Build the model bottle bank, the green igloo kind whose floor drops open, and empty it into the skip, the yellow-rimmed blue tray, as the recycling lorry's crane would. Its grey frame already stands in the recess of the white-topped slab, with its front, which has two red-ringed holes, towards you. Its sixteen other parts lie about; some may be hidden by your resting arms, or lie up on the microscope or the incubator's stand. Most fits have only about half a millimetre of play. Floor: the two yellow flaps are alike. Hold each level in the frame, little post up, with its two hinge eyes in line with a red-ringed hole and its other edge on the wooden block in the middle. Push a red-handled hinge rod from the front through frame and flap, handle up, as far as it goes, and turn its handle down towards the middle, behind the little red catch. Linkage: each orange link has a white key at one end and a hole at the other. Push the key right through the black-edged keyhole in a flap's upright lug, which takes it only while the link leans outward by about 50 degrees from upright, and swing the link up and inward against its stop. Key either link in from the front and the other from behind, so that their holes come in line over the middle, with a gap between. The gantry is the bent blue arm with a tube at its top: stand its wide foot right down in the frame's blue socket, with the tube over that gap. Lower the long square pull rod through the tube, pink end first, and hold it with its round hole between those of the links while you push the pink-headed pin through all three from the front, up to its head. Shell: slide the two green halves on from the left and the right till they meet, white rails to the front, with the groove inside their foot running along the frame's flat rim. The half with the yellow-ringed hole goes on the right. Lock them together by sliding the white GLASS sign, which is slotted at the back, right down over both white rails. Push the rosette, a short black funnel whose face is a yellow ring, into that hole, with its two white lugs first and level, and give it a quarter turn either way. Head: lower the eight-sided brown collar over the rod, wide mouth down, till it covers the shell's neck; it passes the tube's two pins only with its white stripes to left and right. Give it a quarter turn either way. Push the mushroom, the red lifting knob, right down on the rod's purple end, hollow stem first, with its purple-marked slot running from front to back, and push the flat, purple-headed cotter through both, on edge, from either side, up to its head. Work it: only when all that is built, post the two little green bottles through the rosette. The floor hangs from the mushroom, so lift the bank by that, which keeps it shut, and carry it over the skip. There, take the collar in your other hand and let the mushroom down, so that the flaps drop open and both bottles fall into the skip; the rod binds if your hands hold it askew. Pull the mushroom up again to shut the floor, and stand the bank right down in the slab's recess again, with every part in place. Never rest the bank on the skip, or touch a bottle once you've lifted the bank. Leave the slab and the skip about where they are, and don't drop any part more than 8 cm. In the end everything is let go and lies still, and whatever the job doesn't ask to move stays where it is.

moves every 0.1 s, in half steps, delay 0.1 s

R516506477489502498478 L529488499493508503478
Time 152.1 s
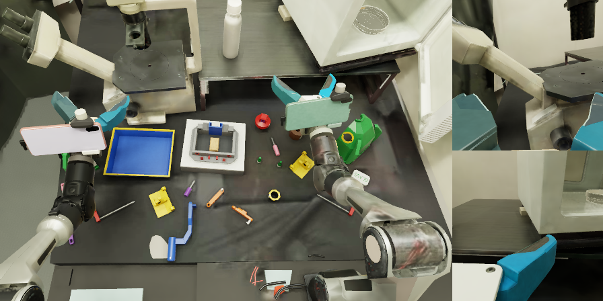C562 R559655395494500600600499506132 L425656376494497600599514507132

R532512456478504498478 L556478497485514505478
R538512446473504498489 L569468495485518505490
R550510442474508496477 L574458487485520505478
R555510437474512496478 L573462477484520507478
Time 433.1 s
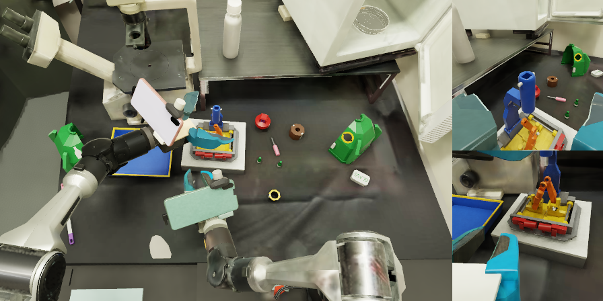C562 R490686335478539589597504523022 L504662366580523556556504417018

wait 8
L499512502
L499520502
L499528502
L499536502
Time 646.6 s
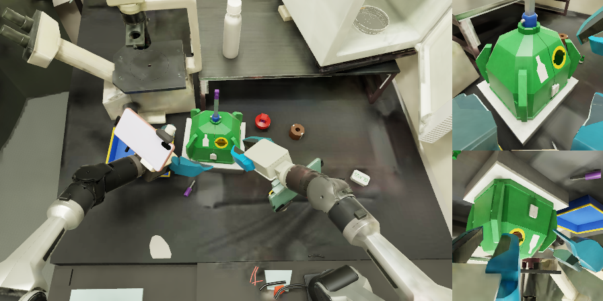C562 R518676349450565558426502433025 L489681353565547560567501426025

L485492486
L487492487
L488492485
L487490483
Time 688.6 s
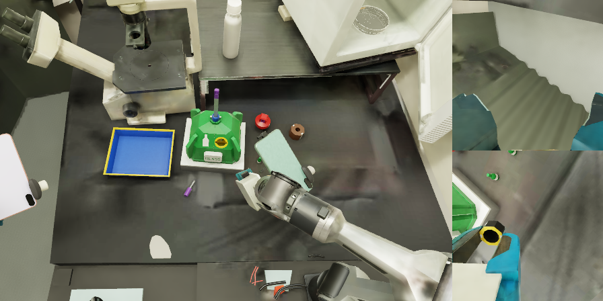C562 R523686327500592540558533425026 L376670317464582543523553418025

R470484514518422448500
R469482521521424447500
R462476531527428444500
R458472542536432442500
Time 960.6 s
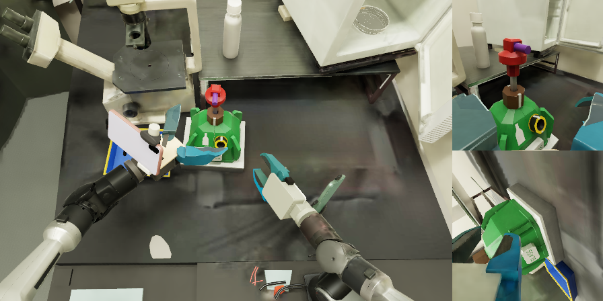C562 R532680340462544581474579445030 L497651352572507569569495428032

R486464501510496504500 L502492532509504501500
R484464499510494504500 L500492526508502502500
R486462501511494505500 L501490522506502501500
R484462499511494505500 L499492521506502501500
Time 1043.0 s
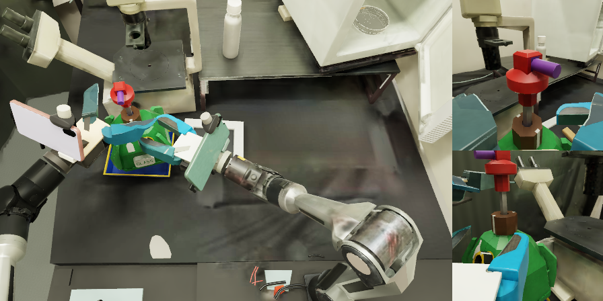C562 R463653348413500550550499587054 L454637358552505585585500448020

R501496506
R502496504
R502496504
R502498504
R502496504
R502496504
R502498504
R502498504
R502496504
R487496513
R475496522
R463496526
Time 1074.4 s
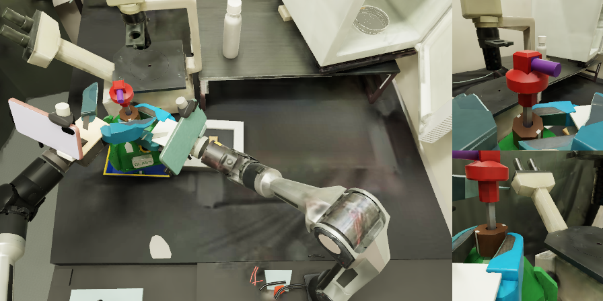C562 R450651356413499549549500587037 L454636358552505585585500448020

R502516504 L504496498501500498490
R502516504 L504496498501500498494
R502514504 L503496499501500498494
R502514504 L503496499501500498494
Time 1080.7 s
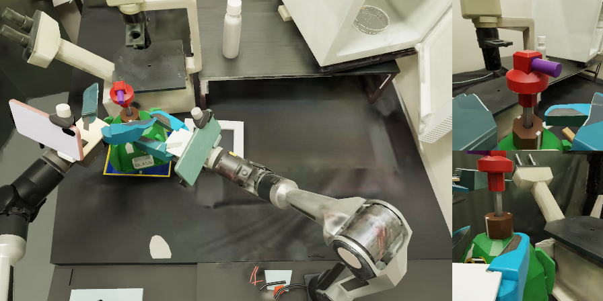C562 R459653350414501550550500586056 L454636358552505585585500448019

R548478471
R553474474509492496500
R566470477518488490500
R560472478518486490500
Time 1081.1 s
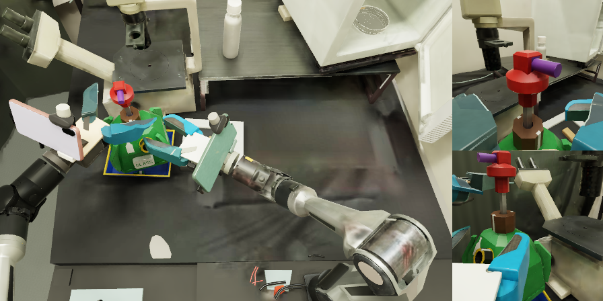C562 R468651347413502549549497587056 L454636358552505585585500448019

R558498479514488485500
R560524483510490483500
R569542486508494479500
R550534488505494484500
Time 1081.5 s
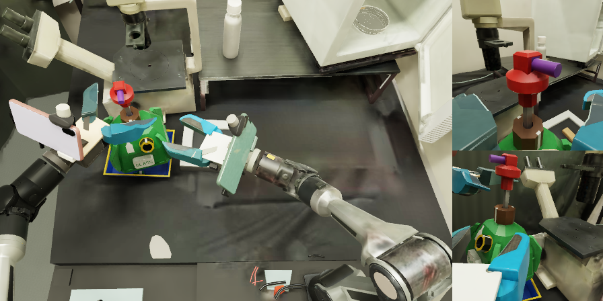C562 R479652345411506544543486589056 L454636358552505585585500448019

R547536489504496486500
R551542489502498485500
R562552491502500482500
R546540493501498487500
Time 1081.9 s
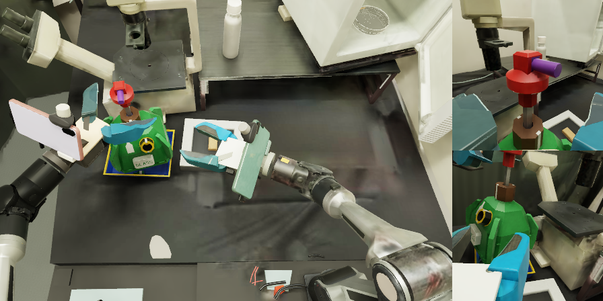C562 R488659344411514544541480589056 L454636358552505585585500448019

R546540493500500488500
R552544492500502488500
R562556494499504486500
R546542493501502487500
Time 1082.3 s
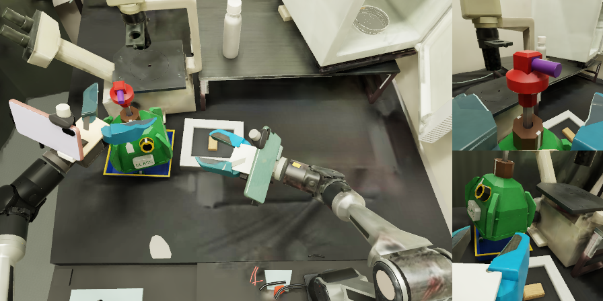C562 R496667344413521545540478589056 L454636358552505585585500448019

R548540494503502488500
R555542494503504488500
R565550493501506487500
R549540493502504489500
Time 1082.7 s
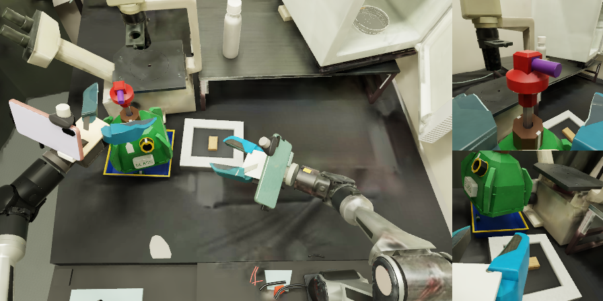C562 R505675344416527547541475588056 L454636358552505585585500448019

R551536494502506489500
R559538496503510488500
R571546499503514488500
R553534497502510489500
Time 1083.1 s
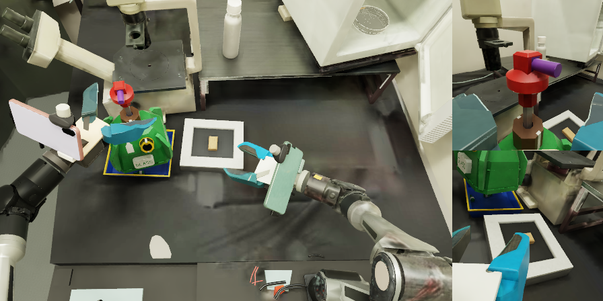C562 R515681344421532552545472585056 L454636358552505585585500448019

R556528501505512489500
R563528504506514487500
R572532505507518485500
R557526502507514485500
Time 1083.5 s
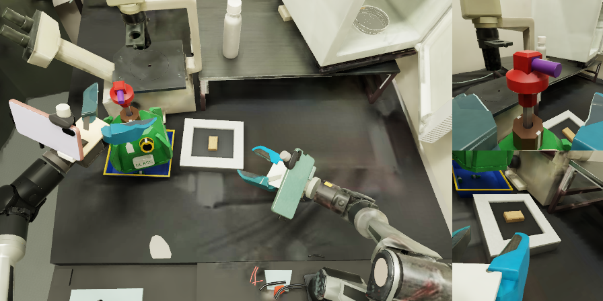C562 R525686345427535559550468581056 L454636358552505585585500448019

R550520503506512487500
R546516505503512488500
R544514506503512488500
R538514502502510489500
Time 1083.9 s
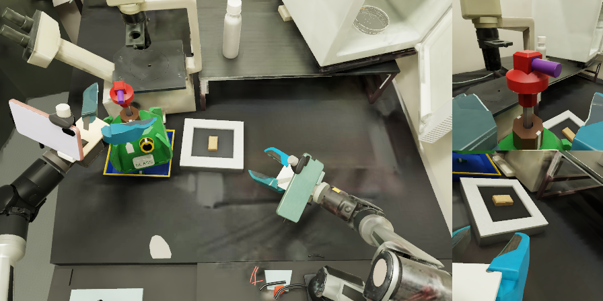C562 R533689346434537565554463576056 L454636358552505585585500448019

R532514501502508489500
R528512501502508492500
R523512500502506492500
R523510500501506494500
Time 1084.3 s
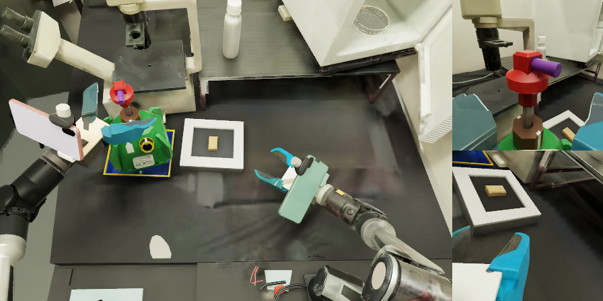C562 R537690346438539568555460573056 L454636358552505585585500448019

R526508504501508494500
R524506503501508494500
R518506502500506496500
R513504501
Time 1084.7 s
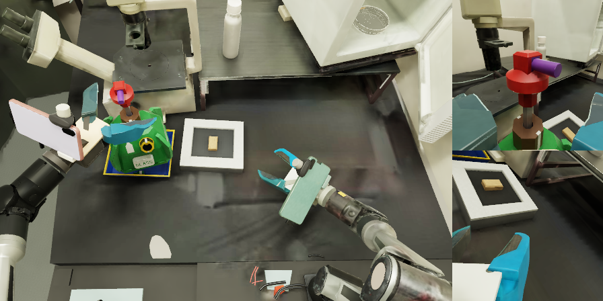C562 R540691346441540570556458571056 L454636358552505585585500448019

R509504501
R509502501
R509504501
R509504501
R507504500
R507502500
R507504500
R507504500
R507504500
R507504500
R507502500
R507502500
R506502501
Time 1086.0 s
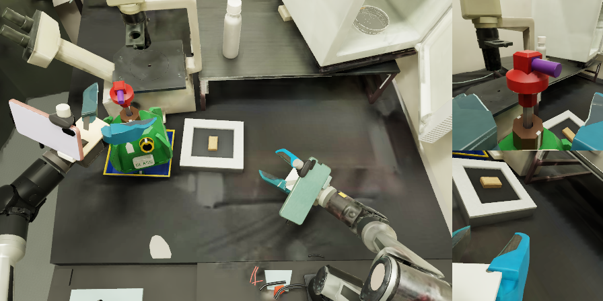C562 R540692346442540571556457571056 L454636358552505585585500448019

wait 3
L511500502500502500500
L521500501500504500500
L531500500501506498500
L537500501501506498500
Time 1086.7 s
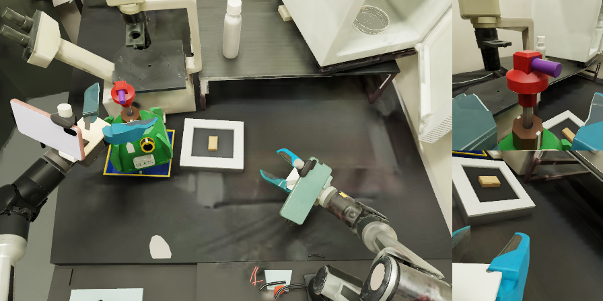C562 R541692347442540571557457570056 L456636358553505585585500447019

L538502500501508498500
L538506500499506497500
L537510501498506499500
L537512501498506499500
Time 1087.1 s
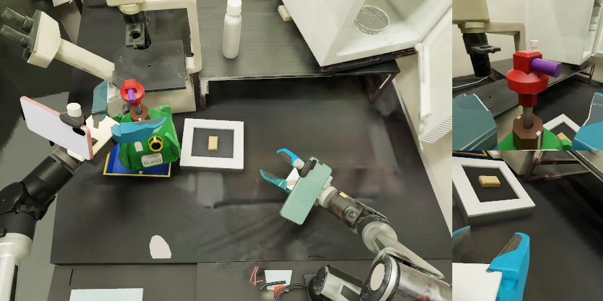C562 R541692347442540571557457570056 L461634358555502583583501445019

L537516501498508499500
L537516501497508498500
L538518500496508500500
L538520500496508500500
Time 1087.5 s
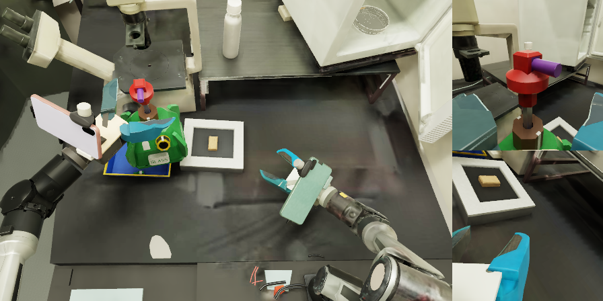C562 R541692347443540571557457570056 L466634358558501582582501442019

L539518501498508499500
L539516501498508499500
L538516500498508499500
L533516499496506500500
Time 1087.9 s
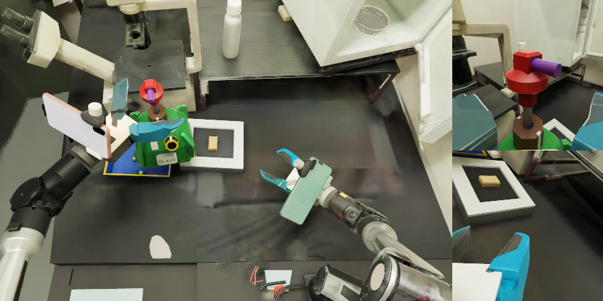C562 R541692347443540571557457570056 L471634358560501580580502440019

L532516498496506500500
L530516497497506501500
L529514499498508499500
L529512499498508499500
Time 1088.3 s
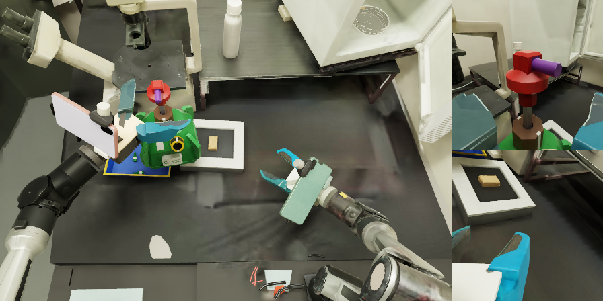C562 R541692347443540571557457570056 L474635358561501579579501439019

L525512497498506499500
L522510495499506502500
L518508494
L515510495
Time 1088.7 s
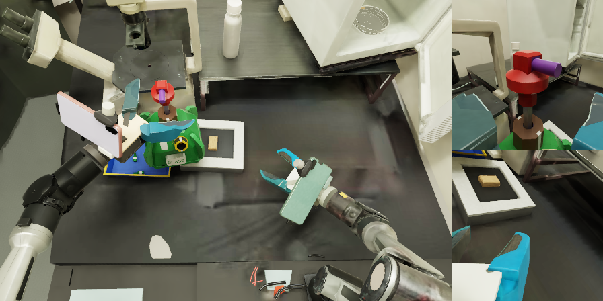C562 R541692347443540571557457570056 L476635358562501578578501438019

L515510495
L515510495
L515508495
L515508495
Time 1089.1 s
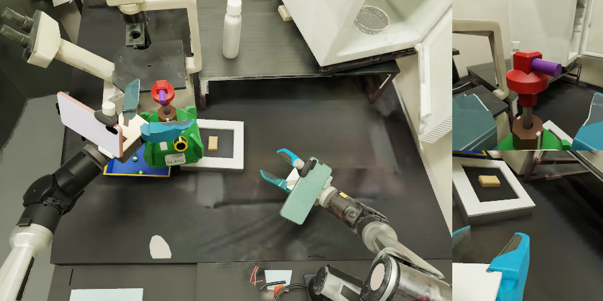C562 R541692347443540571557457570056 L476636359562501579579501438019

L515508495
L515508495
L513508494
L515508495
L513508494
L513506494
L513506494
L513506494
L513506494
L510506495
L510506495
L510506495
L510506495
L510504495
L509506494
L508506495
L508506495
L508504495
L508504495
L508506495
L508504495
L508504495
L508504495
L518506497500506500500
L528506496500508500500
L534504498500508500500
L536498499501508498500
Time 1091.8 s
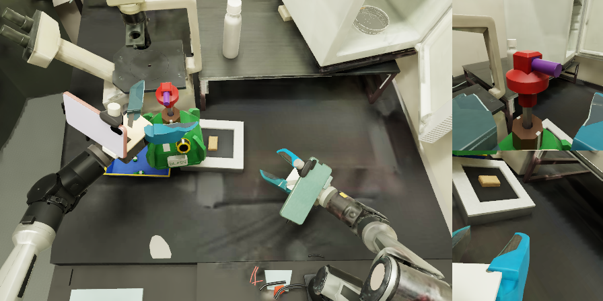C562 R541692347443540571557457570056 L479637358564502577577501436019

L535494500501506498500
L531492503501506498500
L529492506
L527492505503504499500
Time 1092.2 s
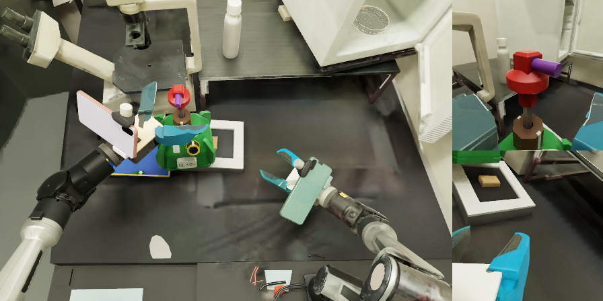C562 R541692347443540571557457570056 L485638358567502574574500433019

L529494506503504499500
L530494504501506498500
L530492504501506498500
L531492503501506498500
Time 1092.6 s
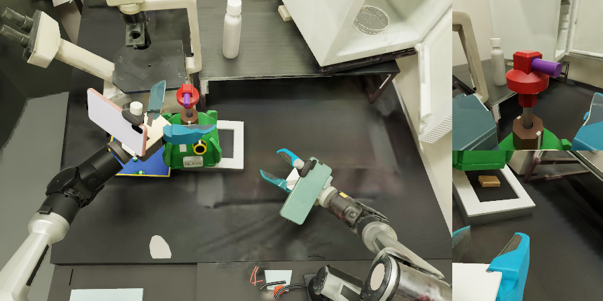C562 R541692347443540571557457570056 L490638359569502572572500431019

L530492504503506499500
L528492503503506499500
L527494505503506499500
L526494507503506499500
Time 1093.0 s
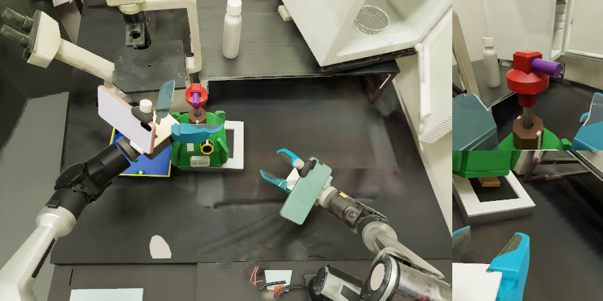C562 R541692347443540571557457570056 L494639360571502570570500429019

L525496509503506499500
L524498507503506499500
L524498507503508499500
L524496507503508499500
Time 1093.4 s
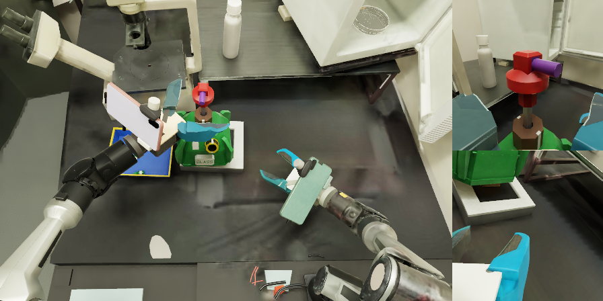C562 R541692347443540571557457570056 L498641362573503569569500427019

L524496507504508498500
L526494504506510499500
L525494501506510499500
L523492500504510498500
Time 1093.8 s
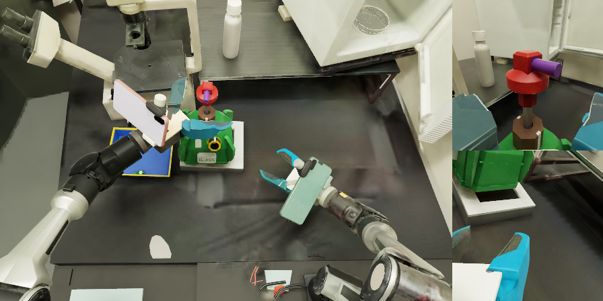C562 R541692347443540571557457570056 L500643365574504567567500426019

L520490498505510496500
L517490499505510496500
L517492499506510499500
L513492501506508499500
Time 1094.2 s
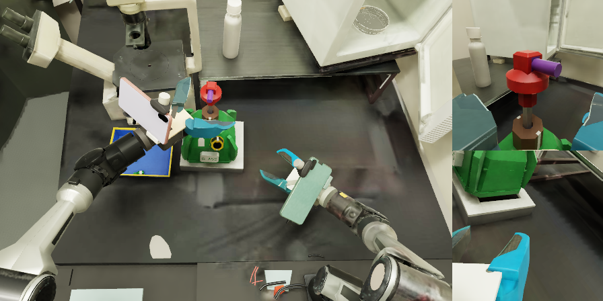C562 R541692347443540571557457570056 L502645366576504565565499424019

L508488498506506499500
L506486494506506499500
L504484493506506499500
L505482491506506499500
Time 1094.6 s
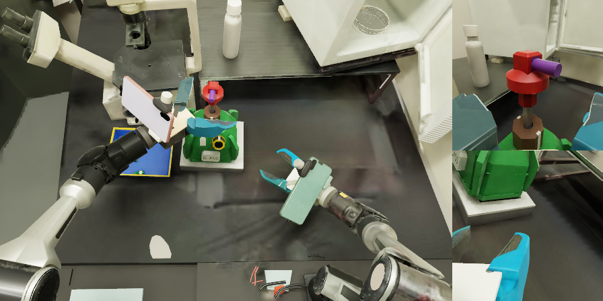C562 R541692347443540571557457570056 L503646367577504564564499423019

L502482492504504498500
L502482492504504498500
L502484492504504498500
L502484492504504498500
L502482492504504498500
L502484492504504498500
L502484492504504498500
L502484492504504498500
L502484492504504498500
L502484492504504498500
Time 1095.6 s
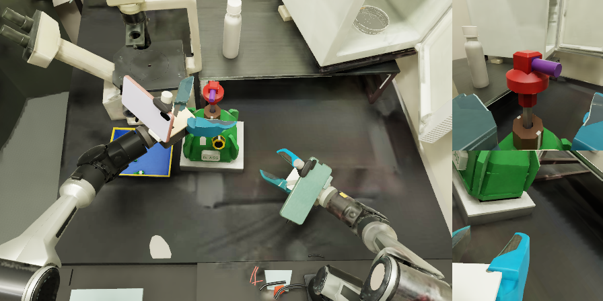C562 R541692347443540571557457570056 L503646367577504564564500423019

L502486492
L501488494
L500492496
L499494497
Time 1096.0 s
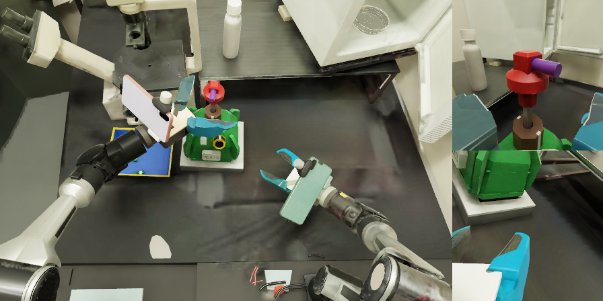C562 R541692347443540571557457570056 L503645366578502563563500422019

L498494499
L498494499
L501494498
L501494498
L499496497
L501496498
L501496498
L499494497
L501496498
L501496498
L501494498
L499496497
L501496498
L501496498
L501496498
L501496498
L501496498
L501496498
L501496498
L501496498
hold
L501496498
hold
L500498500
L500500500
L500504500
L500504500
L500506500
L502510501
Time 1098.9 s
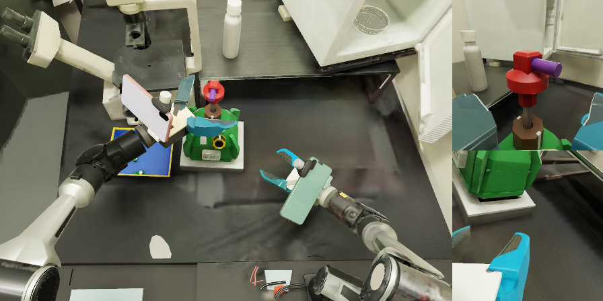C562 R541692347443540571557457570056 L503644366578502563563501422019

L502514501501502498500
L502516501
L502522501
L498528503
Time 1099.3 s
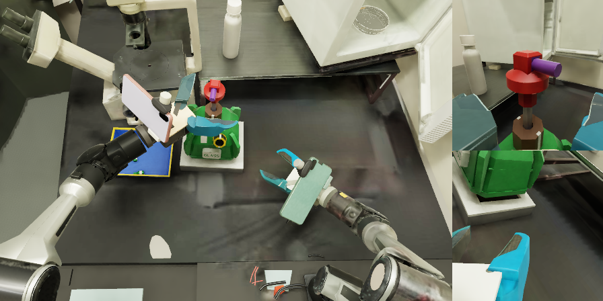C562 R541692347443540571557457570056 L504643366579500562562502421019

L498532503
L498534503
L496532502
L496530502
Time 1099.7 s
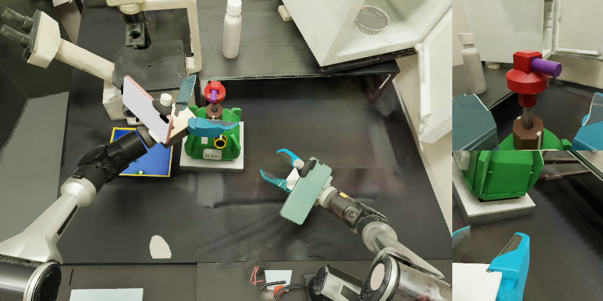C562 R541692347443540571557457570056 L504645366579500562562502421019

L496530502
L496530502
L496526502
L496524502
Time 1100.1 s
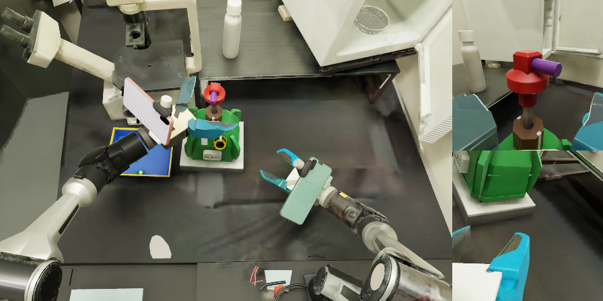C562 R541692347443540571557457570056 L504646366579500562562502421019

L496522502
L497520501
L497520501
L497520501
L497520501
L499520502
L499520502
L497518501
L497516501
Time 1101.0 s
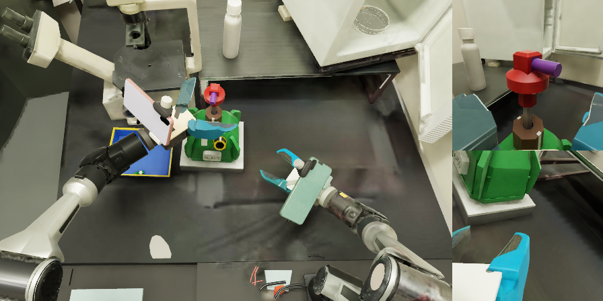C562 R541692347443540571557457570056 L504647367579500562562502421019

L497514501
L499512502
L500512500
L500512500
L500512500
L500512500
L500512500
L500512500
L500508500
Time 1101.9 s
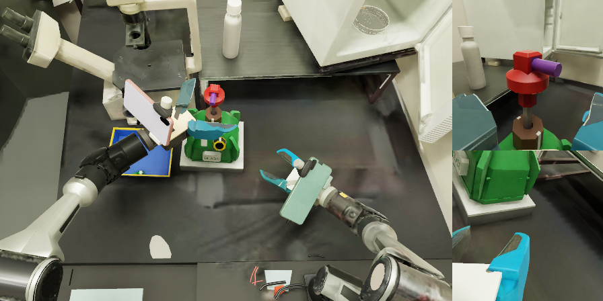C562 R541692347443540571557457570056 L504648367579501562562501421019

L498504499
hold
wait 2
L499506502
L498512503499498502500
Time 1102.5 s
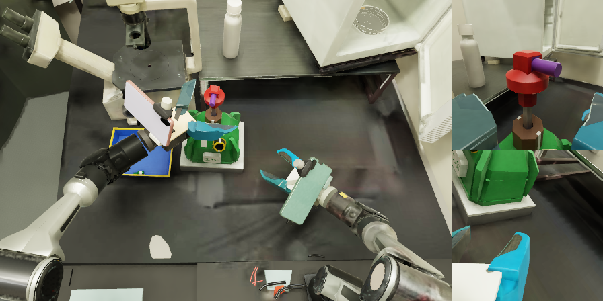C562 R541692347443540571557457570056 L504649366579501562562501421019

L498518503
L498522503
L498528503496498502500
L500532504495498504500
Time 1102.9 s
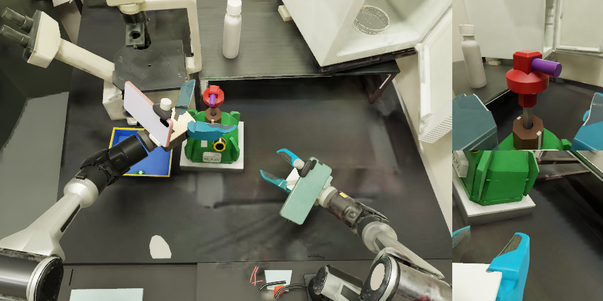C562 R541692347443540571557457570056 L503649367578500562562501422019

L500532504495498504500
L500530504494500506500
L501530503494500506500
L500530504494500506500
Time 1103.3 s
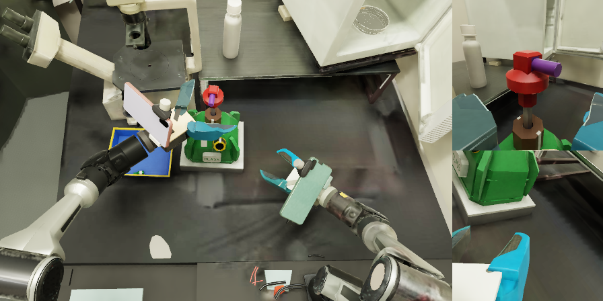C562 R541692347443540571557457570056 L503649367578499562562500422019

L500530504496500507500
L500530504496500507500
L500530504496500507500
L500530504496500507500
L500530504496500507500
L500530504496500507500
L500530504494498506500
L500530504494498506500
L500530504494500506500
L500530504494500506500
L500528504496498507500
L500528504496498507500
L500530504496498507500
L500530504494498506500
L500530504494498506500
L500530504494498506500
L500530504494498506500
L500530504494498506500
L500528504494498506500
L500526504494498506500
L500524504496500507500
L500524504496498507500
L500524504497498505500
L500526504497498505500
L500524504494498506500
L501524503494500506500
L500524504495498504500
L500524504497498505500
L501524503496500507500
L501524503496500507500
L500524504495498504500
L500524504497498505500
L500524504496498507500
L501524503495498504500
L500524504495498504500
L500524504496500507500
L501524503496500507500
L498524503495498504500
L498524503497498505500
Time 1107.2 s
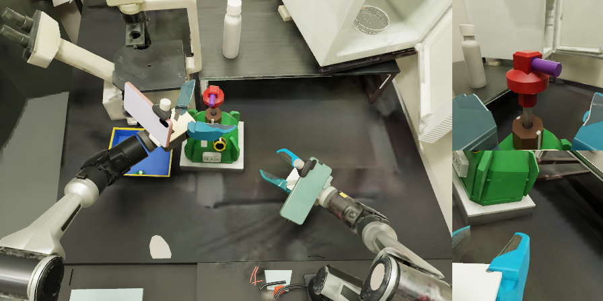C562 R541692347443540571557457570056 L503649367578499562562500422019

L498524503497498505500
L497526505495498504500
L497530505495498504500
L496532507495498504500
L496534507495498504500
L497532505495498504500
L494532506495498504500
L494532506495498504500
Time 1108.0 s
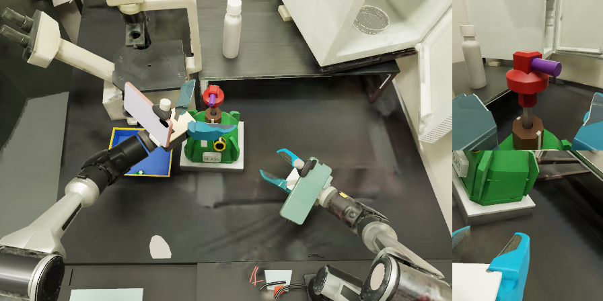C562 R541692347443540571557457570056 L503649367578498562562500422019

L495532504495498504500
L494532506493498503500
L494532506492498505500
L495532504492498505500
